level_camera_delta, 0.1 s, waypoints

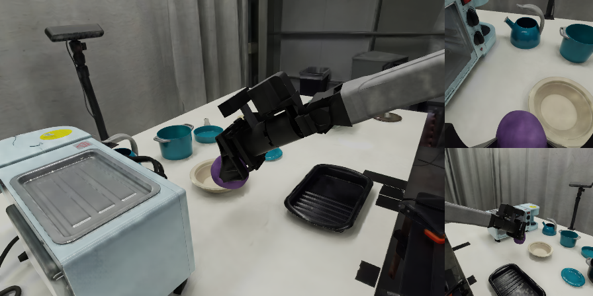R 1 329 522, -74 54 40, 47 -2 88, 51. Camera 443, -2 45 89, 100 5 0

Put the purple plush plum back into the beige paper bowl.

R476539596495515496483
